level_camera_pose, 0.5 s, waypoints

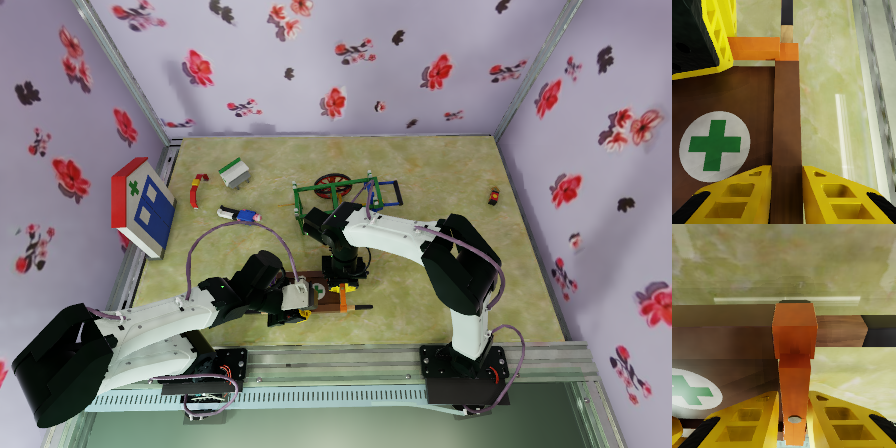R 14 790 277, -3 96 -26, 100 4 4, 15. L -74 791 225, 71 71 3, 4 0 -100, 17. Camera 847, 0 86 50, 100 0 0
R504698319497596474600504504015 L481698306571571503504500400017

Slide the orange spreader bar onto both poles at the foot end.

R503698319496597474600505503022 L481698306571571503504500400000
